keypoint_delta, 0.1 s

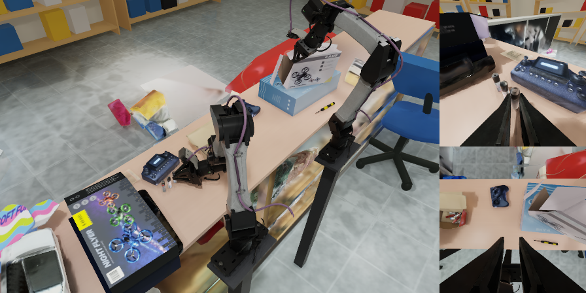R 315 553 1166, -35 88 31, 68 1 73, 23. L -158 818 765, -95 31 -7, -6 3 100, 12. Camera 857, 0 66 75, 100 0 0

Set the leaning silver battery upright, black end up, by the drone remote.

R500500500497500496503500503 L501506500500498489499499514
